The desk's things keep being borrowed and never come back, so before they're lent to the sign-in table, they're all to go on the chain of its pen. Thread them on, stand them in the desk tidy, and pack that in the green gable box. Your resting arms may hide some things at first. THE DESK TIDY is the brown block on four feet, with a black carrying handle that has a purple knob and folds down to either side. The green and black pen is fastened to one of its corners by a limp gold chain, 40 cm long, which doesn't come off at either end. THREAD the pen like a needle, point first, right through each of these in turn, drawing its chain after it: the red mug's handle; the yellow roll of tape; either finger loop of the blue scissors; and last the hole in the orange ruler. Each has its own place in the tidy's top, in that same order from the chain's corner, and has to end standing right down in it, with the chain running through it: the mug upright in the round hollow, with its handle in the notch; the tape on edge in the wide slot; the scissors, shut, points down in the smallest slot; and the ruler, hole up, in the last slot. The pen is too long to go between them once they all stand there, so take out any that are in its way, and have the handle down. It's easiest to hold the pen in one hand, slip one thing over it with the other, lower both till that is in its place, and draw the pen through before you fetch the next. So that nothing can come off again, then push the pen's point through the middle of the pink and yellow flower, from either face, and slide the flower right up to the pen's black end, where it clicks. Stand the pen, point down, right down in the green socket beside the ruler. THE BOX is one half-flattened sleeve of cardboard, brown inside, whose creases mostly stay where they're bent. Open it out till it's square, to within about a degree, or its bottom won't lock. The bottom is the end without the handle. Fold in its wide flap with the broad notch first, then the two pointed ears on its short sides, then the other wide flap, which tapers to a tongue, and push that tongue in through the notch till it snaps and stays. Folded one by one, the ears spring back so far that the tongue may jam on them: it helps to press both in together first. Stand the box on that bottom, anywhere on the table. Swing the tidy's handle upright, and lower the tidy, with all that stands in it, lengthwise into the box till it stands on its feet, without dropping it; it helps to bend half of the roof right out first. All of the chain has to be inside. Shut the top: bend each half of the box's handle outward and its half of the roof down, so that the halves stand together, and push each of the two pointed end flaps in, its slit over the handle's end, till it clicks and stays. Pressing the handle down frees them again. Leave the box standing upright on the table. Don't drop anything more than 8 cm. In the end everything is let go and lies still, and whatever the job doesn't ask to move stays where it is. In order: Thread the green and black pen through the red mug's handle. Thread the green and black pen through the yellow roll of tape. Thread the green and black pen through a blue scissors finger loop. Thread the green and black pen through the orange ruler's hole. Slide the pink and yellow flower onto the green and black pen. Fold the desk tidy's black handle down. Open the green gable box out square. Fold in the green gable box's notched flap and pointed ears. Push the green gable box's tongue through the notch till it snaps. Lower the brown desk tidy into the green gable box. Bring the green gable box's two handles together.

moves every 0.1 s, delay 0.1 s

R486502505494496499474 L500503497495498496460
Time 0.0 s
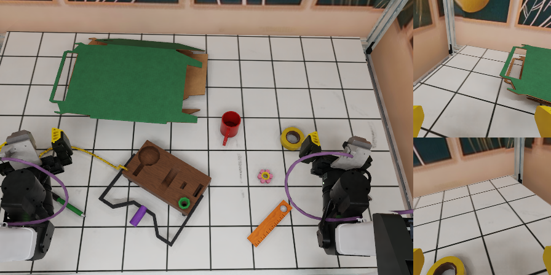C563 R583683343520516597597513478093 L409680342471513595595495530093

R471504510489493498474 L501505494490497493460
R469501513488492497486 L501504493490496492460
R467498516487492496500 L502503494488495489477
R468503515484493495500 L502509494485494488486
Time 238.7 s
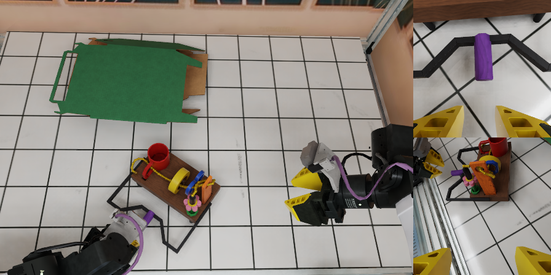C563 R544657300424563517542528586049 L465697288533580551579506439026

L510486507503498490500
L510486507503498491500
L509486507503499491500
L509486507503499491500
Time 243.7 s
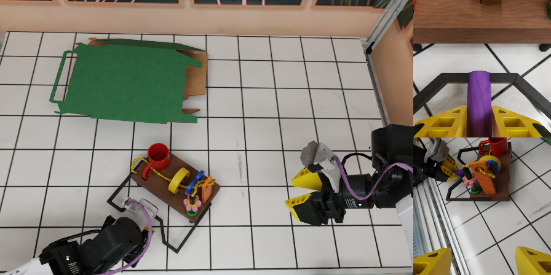C563 R544657300424563517542528586049 L472704297539575554581500442018

L500500500500500500495
L500500500500500500509
hold
hold
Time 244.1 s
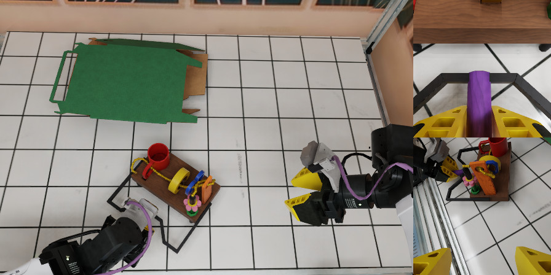C563 R544657300424563517542528586049 L472704297539575554581500442018

L500489500502500498500
L499480499505500496500
L501471501507500495500
L502468503509499494500
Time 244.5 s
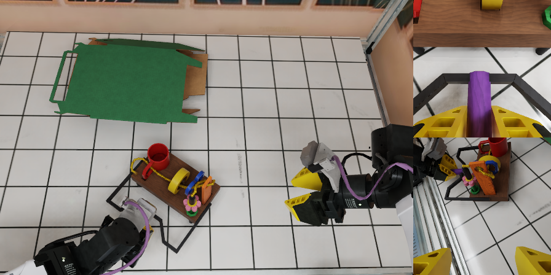C563 R544657300424563517542528586049 L472702297540574554581499442018

L503469507509499495500
L506466510510499495500
L509462514512499494500
L513457518513498493500
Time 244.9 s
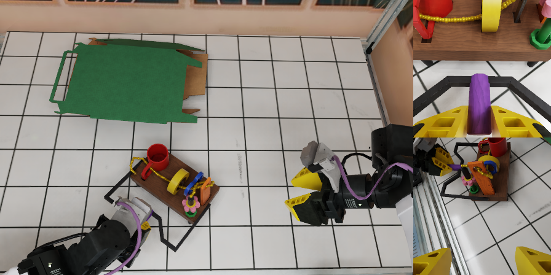C563 R544657300424563517542528586049 L471695297544568558581498441018

L516454523514498491500
L519450526515497489500
L522449529516498488500
L525448532517498486500
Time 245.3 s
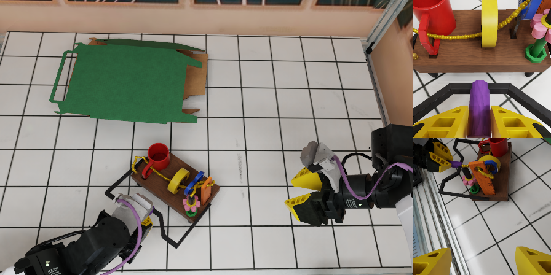C563 R544657300424563517542528586049 L473690299545564562580501440018

L527449535517498486500
L527450535516498486500
L525454532513498488500
L522458527511499489500
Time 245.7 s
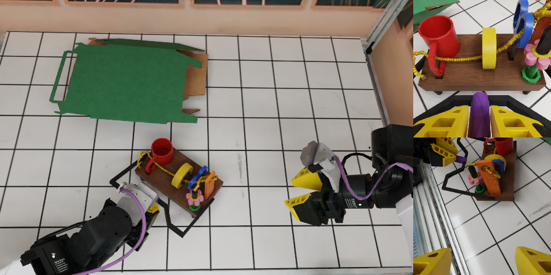C563 R544657300424563517542528586049 L478683306548556567581502441018

L518468519507499492500
L514478514504500495500
L513482513502500497500
L513483513502500497500
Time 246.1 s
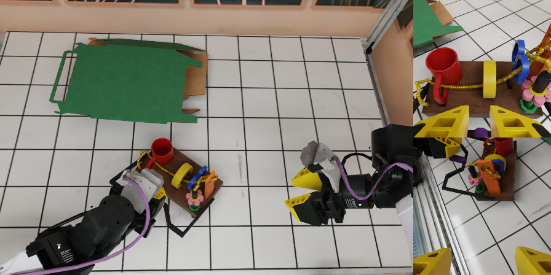C563 R544657300424563517542528586049 L481677311550550571582501442017

L512485511502501497500
L509488507
L508489505
L508489505502501498500
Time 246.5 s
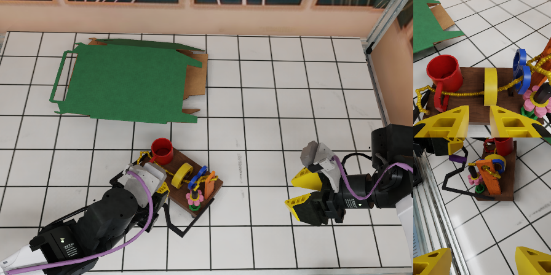C563 R544657300424563517542528586049 L482676313549550571582501442017

L508489505502500497500
L508489505502500497500
L506491503
L504493502
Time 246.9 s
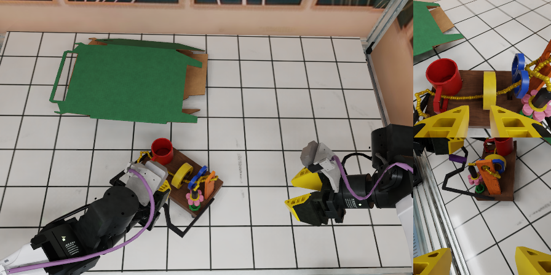C563 R544657300424563517542528586049 L483675314550549571582501442017

L503495501
L503497501
L502498501
hold
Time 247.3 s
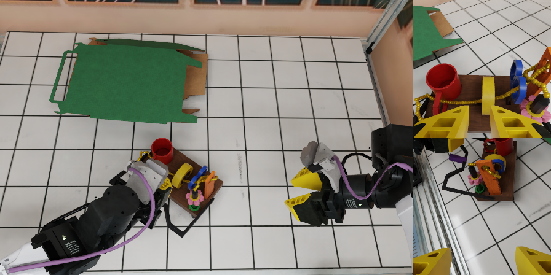C563 R544657300424563517542528586049 L484673314551548572582500442017

hold
hold
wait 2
L493501491500500500523
L487502482500500500523
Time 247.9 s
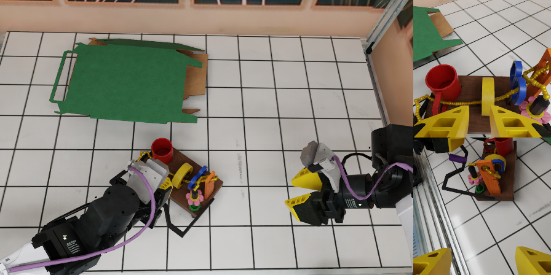C563 R544657300424563517542528586049 L484673315551548572582500442022

L482508477501500499513
L478521473501500500500
L476535476501499501500
L478536479503499500500
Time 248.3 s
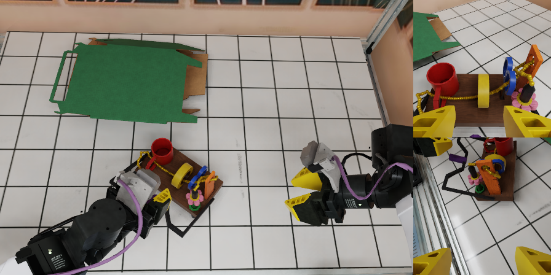C563 R544657300424563517542528586049 L481673309554543572580499440040

L484522487503499498500
L488514491504498497500
L491512494505498496500
L491514493504498498500
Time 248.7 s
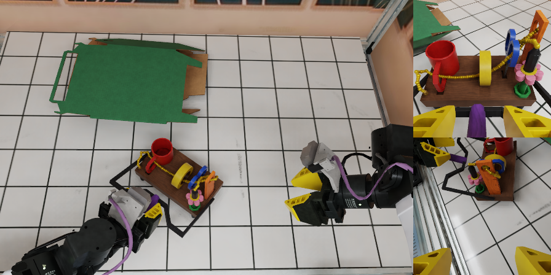C563 R544657300424563517542528586049 L477680304555541572580499439040

L493517497
L496513501
L497515503
L495516501
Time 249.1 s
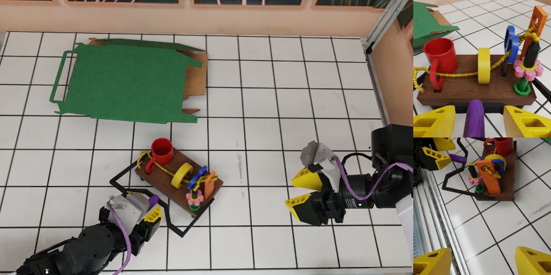C563 R544657300424563517542528586049 L477682304556538573580499439040

L494514501
L494514501
L494518501
L494520501
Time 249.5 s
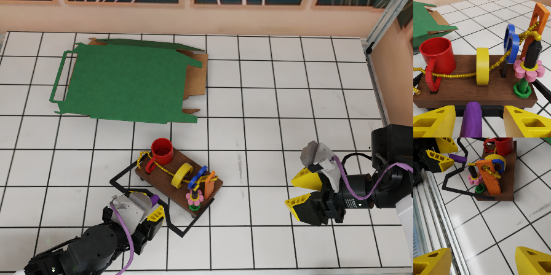C563 R544657300424563517542528586049 L479684305557537573580499439040

L493517500
L492513500
L492510499
L491510498
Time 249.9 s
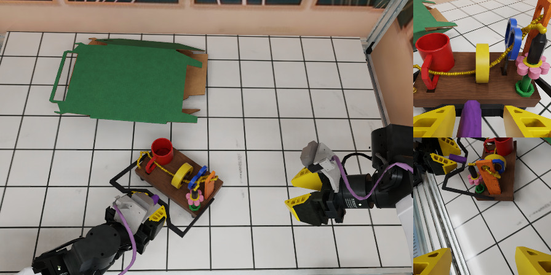C563 R544657300424563517542528586049 L479686305557537574580499440040

L491513497499500503500
L491513497499500503500
L493511498499500503500
L497505498
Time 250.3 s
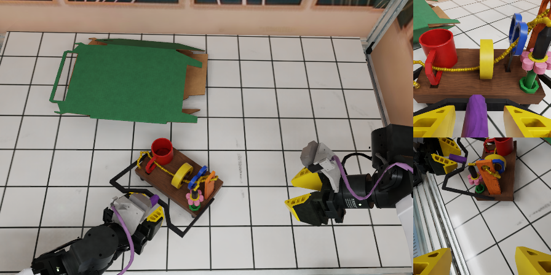C563 R544657300424563517542528586049 L478687305556537574580499440040

hold
L499502499
hold
hold
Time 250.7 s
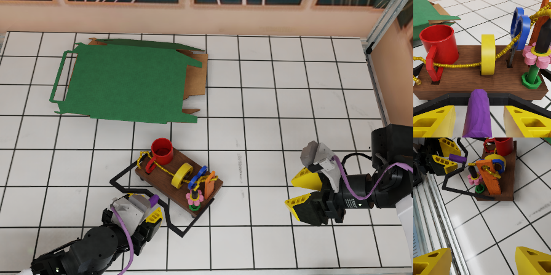C563 R544657300424563517542528586049 L477689305555538574580500440040

hold
hold
L500499500500500499468
L500499500500500499468
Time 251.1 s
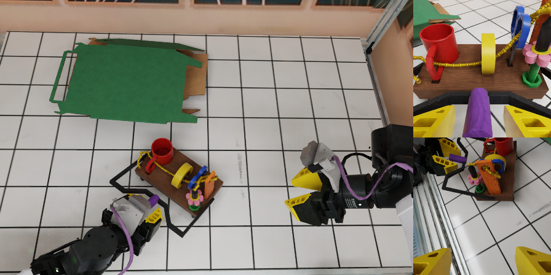C563 R544657300424563517542528586049 L477689305555539574580500440032

L500499500500500500484
L500499500500500500492
L500499500500500500491
L500499500500500500491
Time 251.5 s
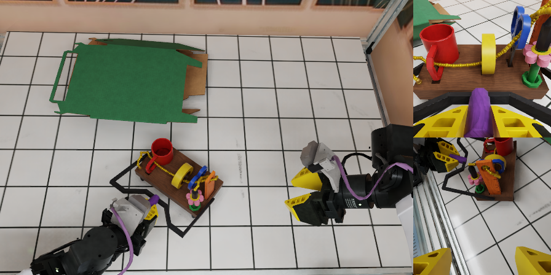C563 R544657300424563517542528586049 L477689305555538574580500440018

hold
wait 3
L503493504493500504490
L505487507487500509490
L508483510482500513490
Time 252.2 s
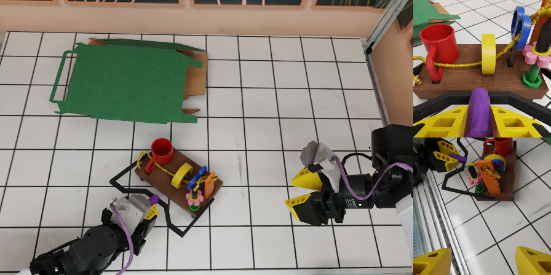C563 R544657300424563517542528586049 L477689305555539574580500440018

L509482510479500515490
L509483511478500515490
L510484512478500515490
L511486513479500515490
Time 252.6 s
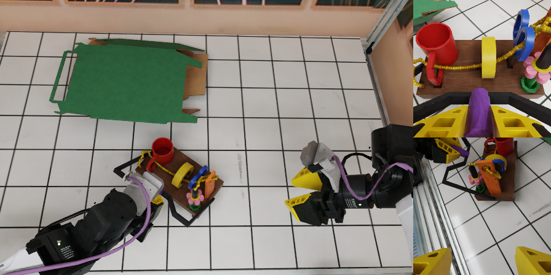C563 R544657300424563517542528586049 L479683308548560564580500440018

L511487513479499515490
L512489514479499515490
L511490514479499515490
L511492515479499515490
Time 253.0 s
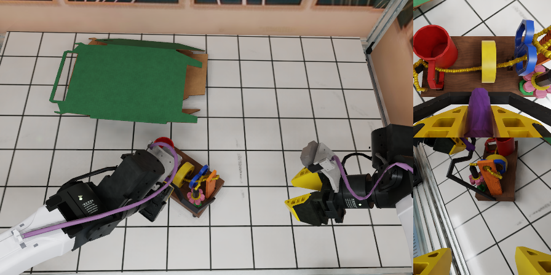C563 R544657300424563517542528586049 L484678314535581546580500440018

L511493515479500515490
L507496509485500510490
L506498508486500510490
L505499507486500509490
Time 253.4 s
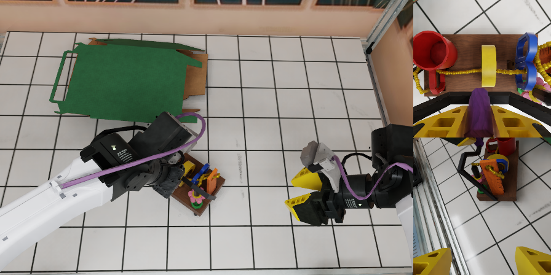C563 R544657300424563517542528586049 L487675319523592531580500440018

L506499509485500510490
L503500505489500508490
L502501503491500507490
L502502503491500506490
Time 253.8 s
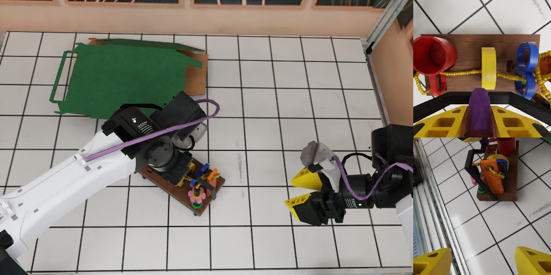C563 R544657300424563517542528586049 L489674322515597521580500441018

L503501505490500507490
L503502505489500507490
L503502505489500507490
L502502503491500506490
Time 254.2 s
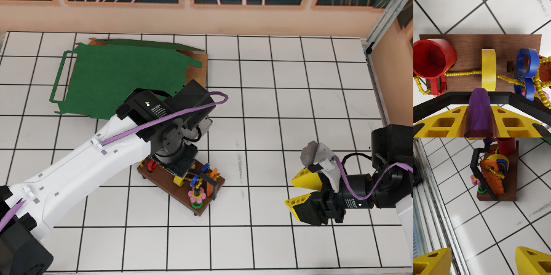C563 R544657300424563517542528586049 L491674324510599513581500441018

L500502500494500504490
L499503499496500503490
L498503498496500502490
L498503498496500502490
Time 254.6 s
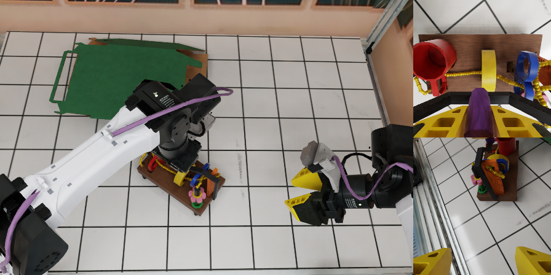C563 R544657300424563517542528586049 L492674325508599510581500441018

L499503498496500502490
L499502499497500502490
L499502499
L499502498
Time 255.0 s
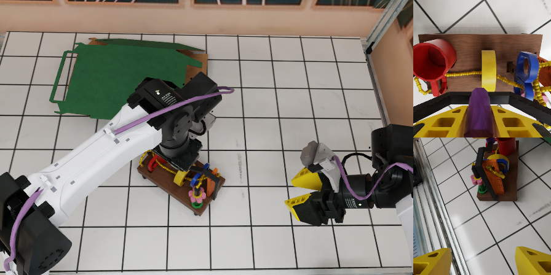C563 R544657300424563517542528586049 L492674325507599509581500441018

L499502498
L499502498
L499502498
L499502498
L499502498
L499495499
L499489500500500500490
L495484497500495500490
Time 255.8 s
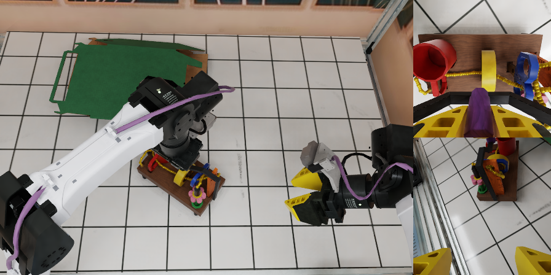C563 R544657300424563517542528586049 L492674325506599508581500441018

L490480494501490499490
L483480491502482499490
L478479490503476499490
L474479488505472499490
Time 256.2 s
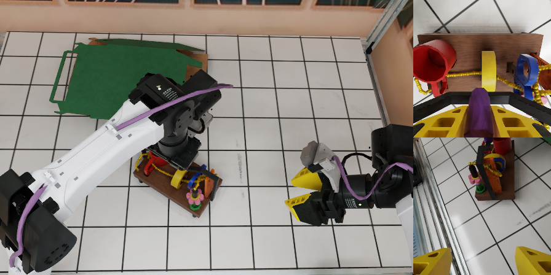C563 R544657300424563517542528586049 L490674324504600505585499447018

L469480485505469499490
L469480486506468499490
L470479488507468499490
L471479491508468499490
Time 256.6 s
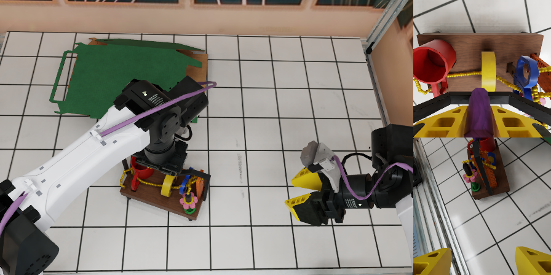C563 R544657300424563517542528586049 L483674320501600503595500470018

L471479492509468499490
L470479492510468499490
L470480493510469500490
L478480497511477499490
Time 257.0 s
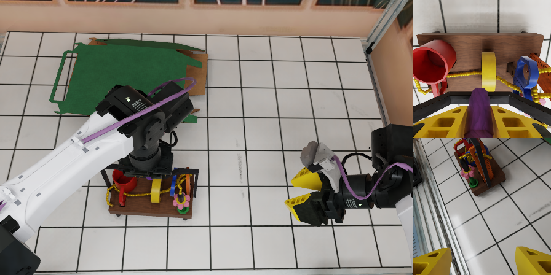C563 R544657300424563517542528586049 L476673316498600502600502498018

L481484498511479499490
L482488498510481500490
L483490498509484500490
L486491501510487500490
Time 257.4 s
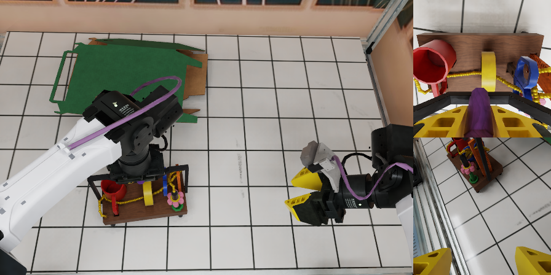C563 R544657300424563517542528586049 L471673314497600502599503515018

L488493502510490500490
L489495503510492500490
L490497504509494501490
L491500505509495501490
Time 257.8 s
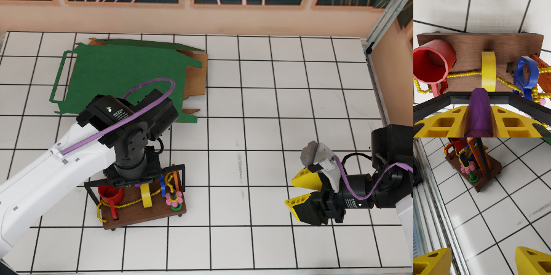C563 R544657300424563517542528586049 L470674313498600503598502521018

L491502506509495502490
L492501506508495502490
L492501507508495502490
L493501507507495502490
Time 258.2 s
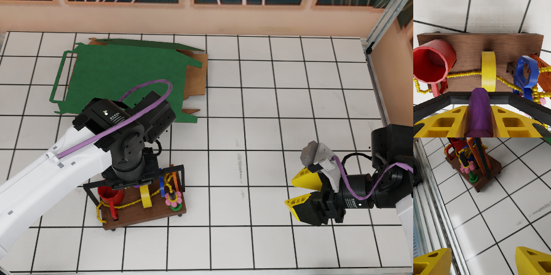C563 R544657300424563517542528586049 L470674312499600504598500521018

L492501507507495503490
L492501506507495503490
L492501506507495503490
L492500507507495503490
L493501506505497503490
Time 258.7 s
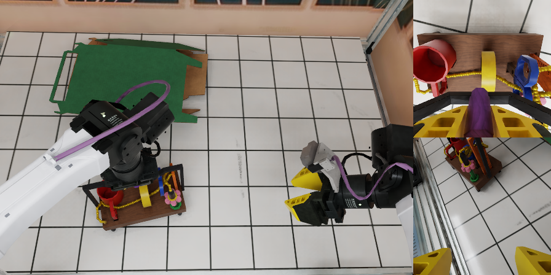C563 R544657300424563517542528586049 L469674312499600505597500523018

L495501505504499503490
L496501505503501503490
L496501505503501503490
L496501505503502503490
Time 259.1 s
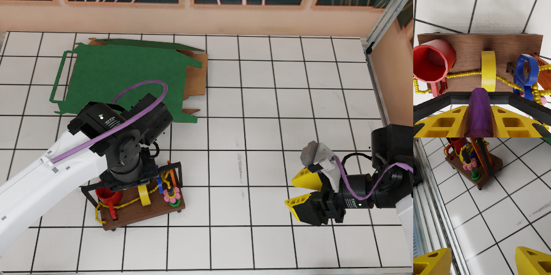C563 R544657300424563517542528586049 L469674312499600507596499527018

L497501505503502503490
L497501504503502503490
L497501505502502503490
L497501505502502503490
L497501505502502503490
L497501505502502503490
L497501505502502503490
R500500500500500500540 L497501505502502503517
R500500500500500500540 L497501505502502503517
R500500500500500500524 L498500502501502502513
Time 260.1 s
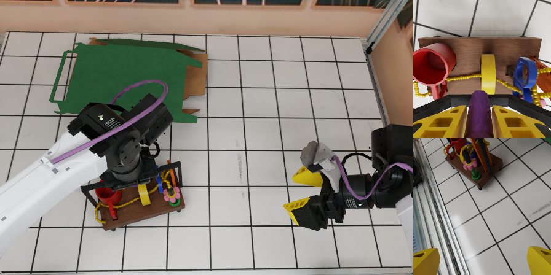C563 R544657300424563517542528586078 L468674314497599511596500528027

L502501495497502499500
L505501492495502498500
L505502492495502497500
L505501492495502497500
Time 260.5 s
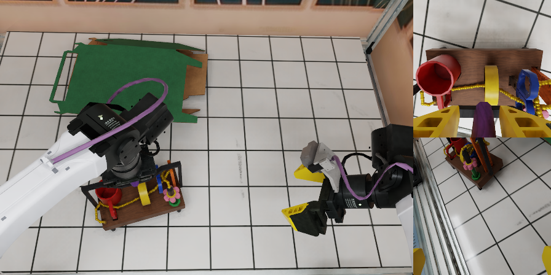C563 R544657300424563517542528586092 L467674316494599515596502527033

L504501493496501498500
R498504514502499502500 L504495493497500498500
R496508529504498503500 L504488492
R494511539505497503500 L503483493500499498500
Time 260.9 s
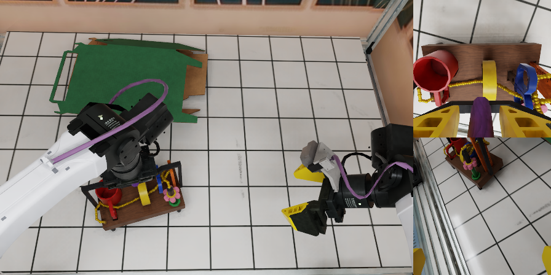C563 R544658302424563516542529586092 L467674315496599512597501526033

R491511545508497504500 L503477497506500500500
R490508547510497505500 L503474498512502502500
R490505547511497505500 L502470499515503503500
R490504549511497505500 L496463496517501501500
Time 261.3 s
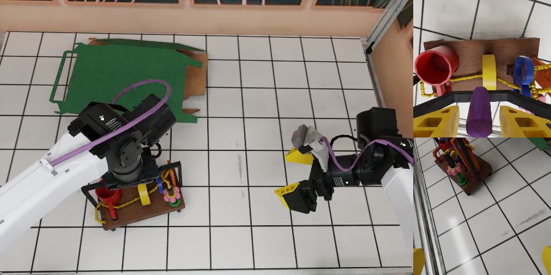C563 R543663312422561515539528588092 L468672313496599512597501524033

R490502552512496505500 L490457493517499499500
R490500551512496505500 L486456491516498497500
R490501551512496506500 L481462491514497493500
R489501550512496506500 L476470493512495489500
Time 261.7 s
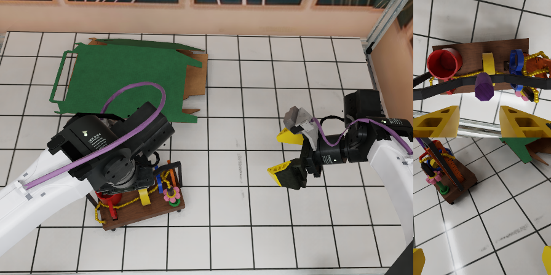C563 R541668326419557516535524590092 L467662310498597525598497519033

R489501548512496506500 L474477494510495487500
R488502548512496506500 L476484500509495484500
R488502549512495506500 L482489506509497482500
R488503547511495505500 L487492509510499481500
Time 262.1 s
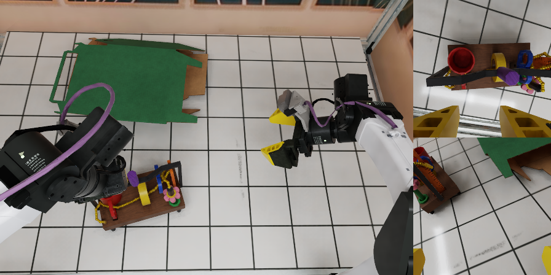C563 R539672340417553517531520593092 L457657307506595531596486525033

R488503548511495505500 L490493512511500480500
R488504547511495505500 L492492515512501479500
R488504546512495506500 L493491516512502479500
R488505546512495506500 L494491519513503479500
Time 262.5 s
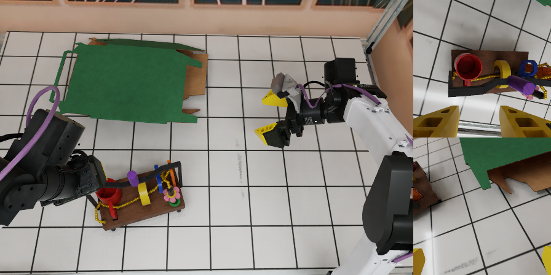C563 R537676354415549517528515595092 L449658308518592535591471530033

R488506546512494506500 L495491520514503478500
R487505545511494505500 L496491520515504479500
R487506545511494505500 L496491521516504479500
R487507543511494505500 L496490523516504479500
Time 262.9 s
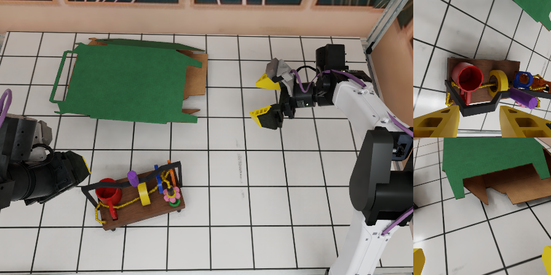C563 R535679368412545518525510596092 L443661311532586540583454532033

R487507542511494505500 L496490523516504480500
R490505528509495504500 L493491527518504478500
R491501514506496503500 L490493530520504476500
R493498504505497503500 L486496534521503475500
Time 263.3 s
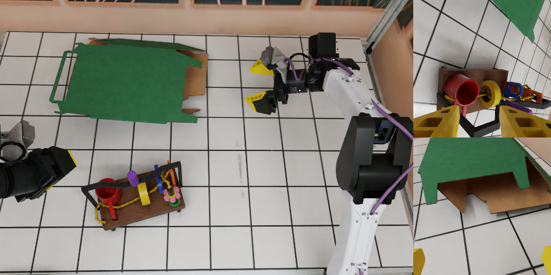C563 R534682379411541518522505597092 L437664316546576546571438533033

R493497503505497502500 L486497537521504474500
R493497503505497502500 L486499539522505475500
R494498503504497502500 L485498540523504475500
R495498503504498501500 L492491531521505483500
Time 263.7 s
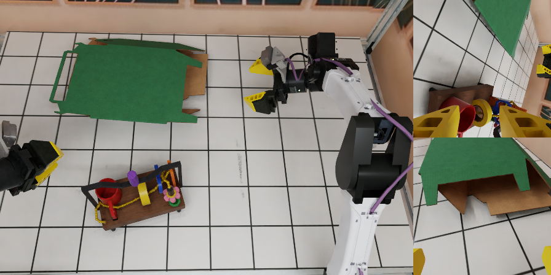C563 R533682379410540518521504598092 L430671325560559554551419531033

R497500503503498501500 L492490531521504484500
R499502502 L489492533521502482500
R500502502 L488496529517501483500
L486501530515501483500
